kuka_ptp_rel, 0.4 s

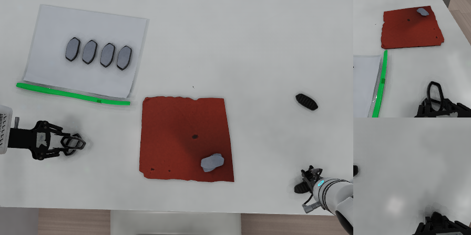R joints 25 60 -154 -93 71 44 97, 207 -378 30, 0 0 -100, -87 -49 0, 21. L joints -41 -77 -23 -51 40 -55 115, 288 203 49, -5 -56 -83, -100 7 1, 30. Camera 282 -191 843, 9 14 -99, 3 -99 -14

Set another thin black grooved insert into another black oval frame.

R: PTP_REL {A1 6.92, A2 3.67, A3 1.03, A4 -1.42, A5 -1.13, A6 6.58, A7 7.83}
R: GRIP(16.3)
L: PTP_REL {A1 -1.93, A2 3.18, A3 5.29, A4 -18.41, A5 2.52, A6 18.55, A7 -17.31}
L: GRIP(18.8)
